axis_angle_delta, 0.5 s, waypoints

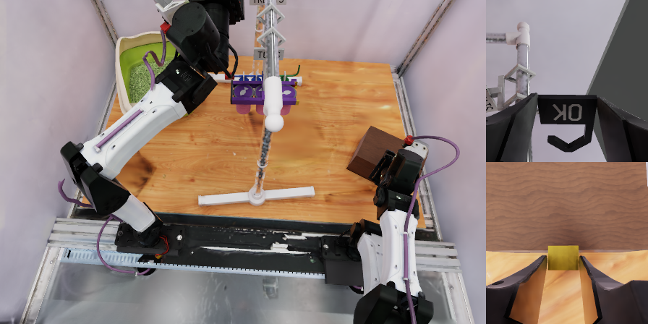R 218 -392 109, 74 -38 -55, -47 -89 -1, 34. L 390 76 582, 96 5 29, -29 15 94, 68. Camera -193 27 921, 46 2 -89, 6 -100 1

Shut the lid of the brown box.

right position: -0.2 0.1 -0.3; rotation: 0.34 0.93 0.12 0.8; gripper: 6.0
left position: 0.0 0.0 0.0; gripper: 5.2
